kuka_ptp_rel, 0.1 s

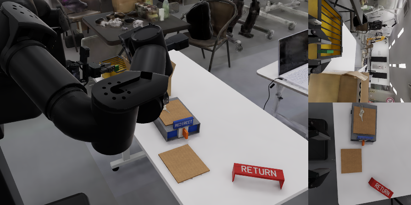R joints -59 -66 59 -131 -155 30 -89, 360 -201 283, 27 0 -96, 0 -100 0, 61. L joints 128 124 40 -78 62 -80 70, 382 434 88, 95 27 -15, 27 -96 1, 31. Camera 39 -869 761, 34 75 -56, 91 -42 0

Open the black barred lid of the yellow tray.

R: GRIP(59.8)
L: PTP_REL {A1 3.89, A2 1.40, A3 4.90, A4 4.87, A5 1.57, A6 -0.42, A7 -3.88}
L: GRIP(30.1)
